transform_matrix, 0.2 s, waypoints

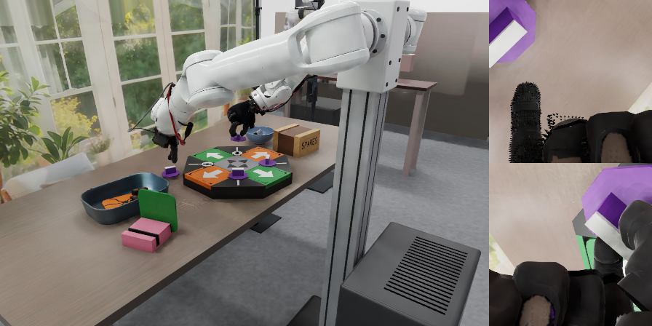R 534 -140 102, 1 -2 -100, -78 -63 0, 9, tips 0 -144 190, 7 -147 179, 0 -131 118, 8 -123 102, 20 -127 101. L 621 134 67, -12 6 -99, 89 -44 -13, 34, tips -34 139 191, -17 173 186, -19 132 96, -3 134 89, 8 132 78. Camera -325 938 550, 56 -73 -38, -79 -61 0
right matrix: 0.627 -0.779 0.008 0.534 -0.779 -0.627 -0.018 -0.140 0.019 0.005 -1.000 0.102; gripper: 0.009; thumb: 0.000 -0.144 0.190; index: 0.007 -0.147 0.179; middle: 0.000 -0.131 0.118; ring: 0.008 -0.123 0.102; little: 0.020 -0.127 0.101
left matrix: 0.442 0.889 -0.120 0.621 0.897 -0.438 0.060 0.134 0.001 -0.134 -0.991 0.067; gripper: 0.034; thumb: -0.034 0.139 0.191; index: -0.017 0.173 0.186; middle: -0.019 0.132 0.096; ring: -0.003 0.134 0.089; little: 0.008 0.132 0.078

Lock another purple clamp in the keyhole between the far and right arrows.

right matrix: 0.627 -0.779 0.004 0.526 -0.779 -0.627 -0.015 -0.132 0.014 0.007 -1.000 0.099; gripper: 0.000
left matrix: 0.443 0.889 -0.119 0.621 0.897 -0.438 0.060 0.134 0.001 -0.133 -0.991 0.067; gripper: 0.036; index: -0.017 0.172 0.186
